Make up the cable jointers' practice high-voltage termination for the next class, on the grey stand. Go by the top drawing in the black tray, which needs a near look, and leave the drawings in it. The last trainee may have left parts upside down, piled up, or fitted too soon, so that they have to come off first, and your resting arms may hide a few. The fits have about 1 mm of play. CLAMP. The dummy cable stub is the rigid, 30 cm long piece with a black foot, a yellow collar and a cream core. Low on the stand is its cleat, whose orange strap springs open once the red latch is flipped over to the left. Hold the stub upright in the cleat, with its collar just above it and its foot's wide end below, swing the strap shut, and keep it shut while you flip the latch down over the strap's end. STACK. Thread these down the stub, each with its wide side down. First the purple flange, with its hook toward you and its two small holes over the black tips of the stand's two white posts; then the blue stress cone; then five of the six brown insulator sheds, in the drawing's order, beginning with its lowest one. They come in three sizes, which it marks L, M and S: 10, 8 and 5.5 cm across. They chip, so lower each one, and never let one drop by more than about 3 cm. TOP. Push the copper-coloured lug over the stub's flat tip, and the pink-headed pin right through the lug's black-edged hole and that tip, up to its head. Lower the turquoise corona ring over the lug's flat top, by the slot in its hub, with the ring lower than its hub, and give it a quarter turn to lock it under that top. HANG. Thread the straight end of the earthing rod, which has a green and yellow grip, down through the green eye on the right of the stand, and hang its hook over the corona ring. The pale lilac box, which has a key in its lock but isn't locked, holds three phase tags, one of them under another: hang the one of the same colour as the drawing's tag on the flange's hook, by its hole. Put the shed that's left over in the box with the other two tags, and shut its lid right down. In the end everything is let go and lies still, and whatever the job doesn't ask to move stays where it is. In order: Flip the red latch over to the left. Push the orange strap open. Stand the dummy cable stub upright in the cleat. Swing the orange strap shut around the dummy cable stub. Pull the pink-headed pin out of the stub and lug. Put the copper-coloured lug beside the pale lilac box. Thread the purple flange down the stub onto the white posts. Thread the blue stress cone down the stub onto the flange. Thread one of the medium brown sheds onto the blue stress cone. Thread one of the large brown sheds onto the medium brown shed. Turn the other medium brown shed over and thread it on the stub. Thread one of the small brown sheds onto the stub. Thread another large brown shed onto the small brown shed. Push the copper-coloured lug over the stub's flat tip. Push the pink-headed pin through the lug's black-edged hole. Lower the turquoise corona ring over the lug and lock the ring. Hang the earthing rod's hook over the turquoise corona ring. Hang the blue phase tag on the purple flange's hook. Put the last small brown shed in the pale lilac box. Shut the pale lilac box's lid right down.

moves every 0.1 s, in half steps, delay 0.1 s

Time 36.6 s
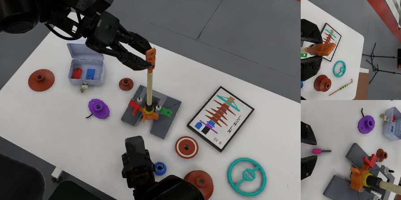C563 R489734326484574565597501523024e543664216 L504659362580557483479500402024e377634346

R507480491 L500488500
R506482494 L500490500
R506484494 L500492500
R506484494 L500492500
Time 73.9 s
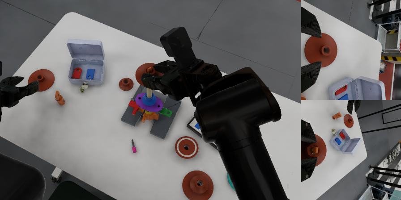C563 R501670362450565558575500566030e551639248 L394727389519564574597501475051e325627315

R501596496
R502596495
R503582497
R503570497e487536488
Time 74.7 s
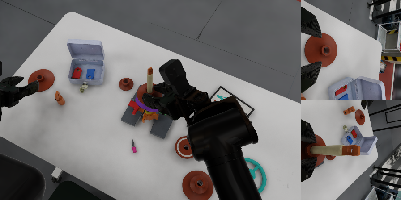C563 R501696361450565557576500566030e548650243 L394727389519564574597501475051e325627315

hold
hold
R499502503501500502516 L506520517
R499502503501500502516 L512540534
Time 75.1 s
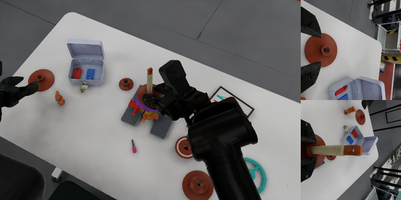C563 R501696361450565558576500566030e548650243 L395728389519564574597501475051e325628315

R500502500500500500513 L513538542
R497498499500500500506 L510530541
R511480483 L509524537
R527462469 L507520533
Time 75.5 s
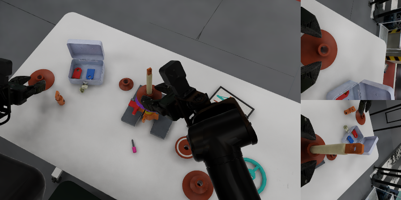C563 R501696360450565557575501566044e548650242 L397736396519565574597501475051e328638313

R539458465 L505506521
R532462470 L503498509
R517478483 L502496506502500499465
R507490495 L501496504500500500465
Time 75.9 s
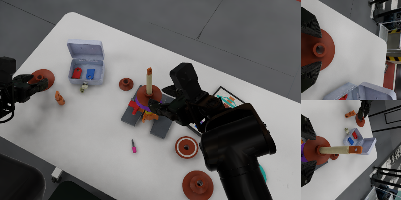C563 R507689354450565558576501565044e552646236 L398738399519564574597501475047e329642313

L499498504500500500474
L501496504500500500488
L501496502500500500488
L501498502500500500488
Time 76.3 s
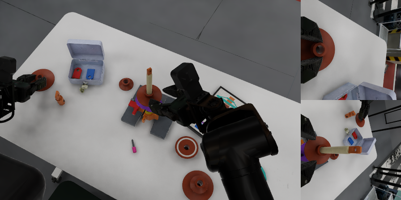C563 R507688354450565558576500565044e553646234 L398738399519565574597501475030e329641314

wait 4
R523534475500510500511 L502466499
R547566452500520500511 L506434498500502500490
R555592432496524501519 L529412492502516499490
R549588434498524501514 L547412477502526499490
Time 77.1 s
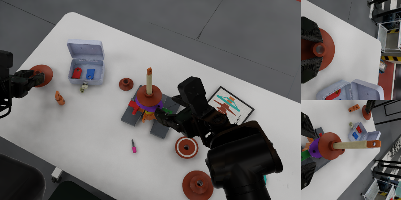C563 R514696348456564563582499558054e553648226 L399729399520565574596500473030e327635315

R551588433498524501520 L569416467500536500490
R548588432499524503514 L587422463500544500490
R550588432498524501520 L592418466502546499490
R550590430496524501514 L591418464502546499490
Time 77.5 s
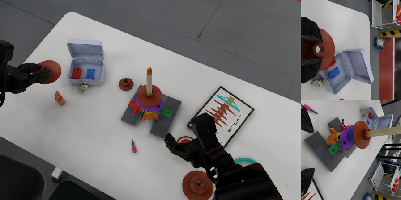C563 R525712336468563570591499542075e553649210 L414713392540565565585500448030e326621317

R547584435496522501518 L592416466502546499490
R547580439496520501513e483506453 L592416468502546499490
R525548464498512501508e488510472 L593414470504546499490
R507520485 L597412468503546497490
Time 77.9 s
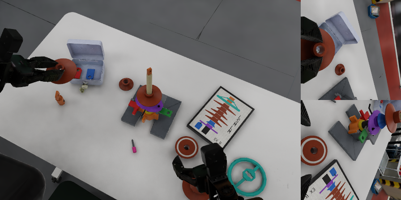C563 R534727325478564574596500529093e551648200 L432698383559566547562500422030e327617318

L597410468503546497490
L596406473504544494490
L599404474504544492490
L599406469502546495490e584574559
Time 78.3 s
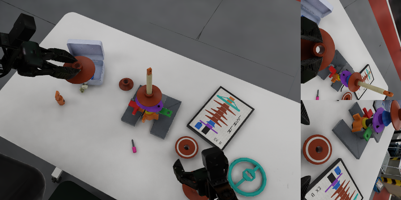C563 R535728324479564574596500527095e550649199 L451682374571566524532500405030e333630323

L599408468503546497490e598546567
L600408465502546495490
L597414464501546497490
L593420463500546500490
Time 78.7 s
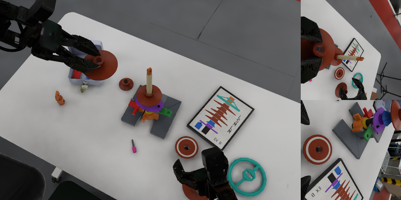C563 R535728324479564574596500527095e550649199 L470665367576564498497500400030e350638335

L557452480502526499490
L520484497
hold
hold
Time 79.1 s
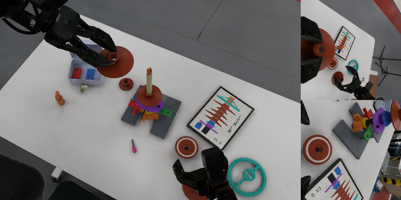C563 R535728324479564574596500527095e550649199 L480657363576564487482501402030e362635342

hold
L537502496
L573500491
L590498483499502498490
L588498486
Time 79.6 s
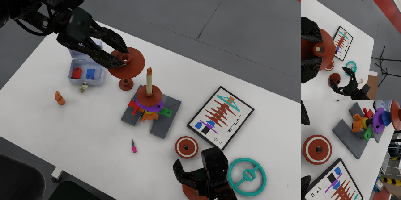C563 R535728324479564574596500527095e550649199 L489657362576564487482501402030e370636344

L568508489
L550514491
L522522497
L507524495
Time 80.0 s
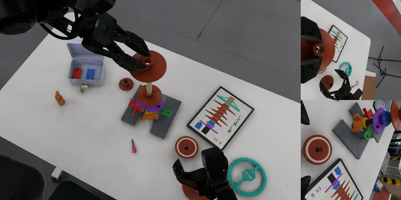C563 R535728324479564574596500527095e550649199 L502659361576564487482501402030e381637346

L499528498
L497528499
L497518499
L497510499
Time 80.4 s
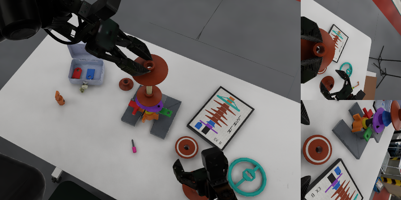C563 R535728324479564574596500527095e550649199 L502663360576564487482501402030e381639345

L499504498
L499504498
L499504498
L499504498
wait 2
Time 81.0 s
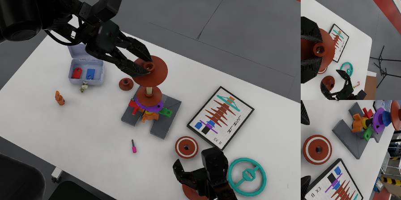C563 R535728324479564574596500527095e550649199 L502664360576564487482501402030e381640345

hold
L500514500
L499528498
L497542497
L499546496
L499570496
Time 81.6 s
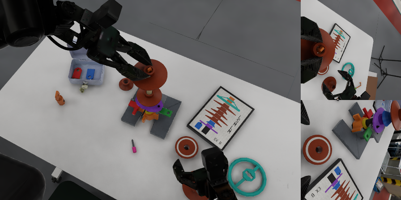C563 R535728324479564574596500527095e550649199 L502669360576564487482502402030e379642344

L499590496
L494594496
L495580498
L496554499
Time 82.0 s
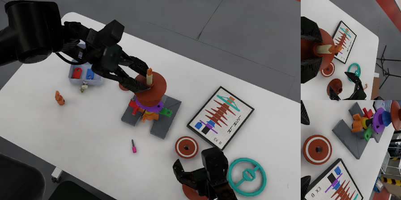C563 R535728324479564574596500527095e550649199 L502685360576563487482502402030e377648341

L497536499
L498516501
L498506501
hold
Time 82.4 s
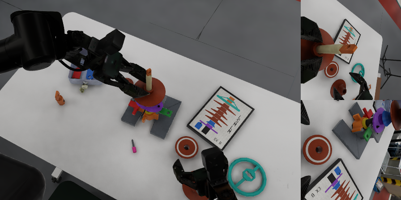C563 R535728324479564574596500527095e550649199 L502691359576564487482501402030e376651339

hold
R493522517 L501500502499500498516
R488542534 L501500502499500498516
R485546535 L498502501498500501513
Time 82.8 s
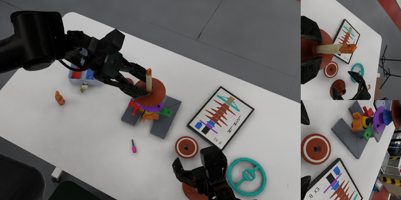C563 R534730327480564574596499527095e549652200 L502691360576563487482501402035e376651339

R488540534 L500500500500500500505
R492532530 L480480505
R492526526 L458462508
R499514515 L451458513
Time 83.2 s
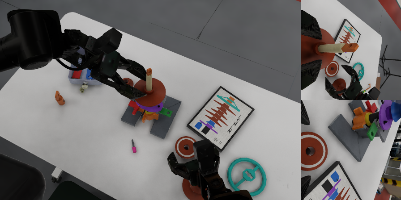C563 R531738333479564574596500527095e545659207 L499689360576563486482501402044e374650339

R501506504 L458462508
R502502499500500500469 L478478503
R501502497500500500469 L494490502
R501502497498500501473
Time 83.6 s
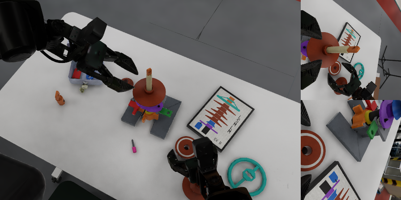C563 R531739335479564574596500527085e545661209 L492684362576563487482501402044e368647339

R501504497498500501486
R501502497498500501488
R501502497500500500488
R501502497500500500488
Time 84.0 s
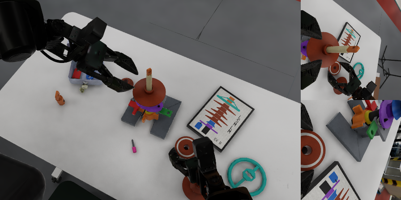C563 R531739335479564574596500527077e545661209 L492683362576563487482501402044e367647339

hold
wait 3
R497468499499502503490 L476500492478486493500
R494432500500504506490 L452498485457472487500
R472400512505514526490 L432506488447460487500
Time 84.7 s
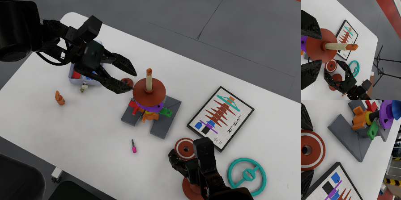C563 R531736333479565573597503526077e545659207 L490682359580559485488491401044e364648337

R451394511503524545490 L428502483443456484500
R431406507502530561490 L429506478441456483500
R422412508504536571490 L436508476439456483500
R415420506501540576490 L444512469440458485505
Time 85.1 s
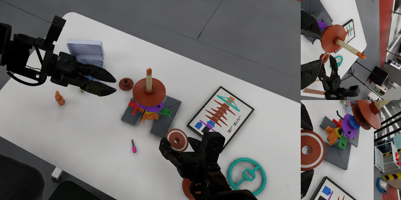C563 R519717334471555578592539507078e545658202 L477680355591541489513450414044e347654324

R415422506502540578490e439554460 L451512462440458485505
R415420506504540577490e422564458 L463514454439458483500e442526395
R416422502502542578490 L469516447437458484500e456536382
R414420503500540578490 L479510440437458484500
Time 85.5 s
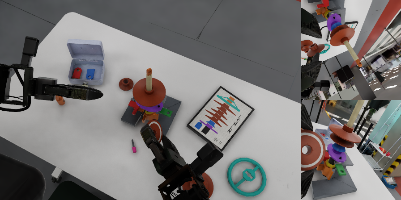C563 R502702335470537588555582484078e532668195 L470680347596526504525416451048e335658305

R411420501502540578490 L486508435439458483500
R422426502503536569490 L497506431439460483500
R425436499502530565490 L501506430441460483500
R460460501501518538490 L504502439452468485500
